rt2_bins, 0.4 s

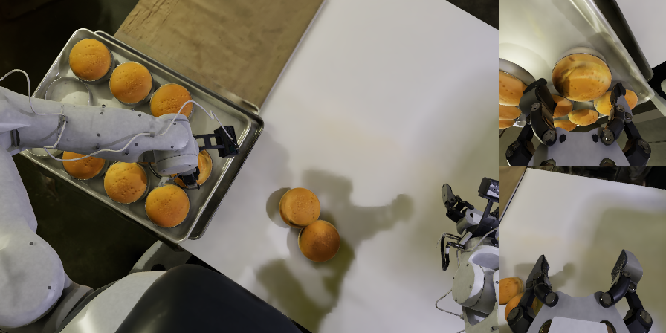R 553 -349 179, 78 21 -59, 24 -97 -1, 119. L 296 221 76, 0 0 -100, -70 -71 0, 101. Camera 227 11 1155, 13 8 -99, 52 -85 0

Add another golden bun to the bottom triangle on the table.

0 128 128 128 128 128 128 0 128 128 124 128 128 127 52
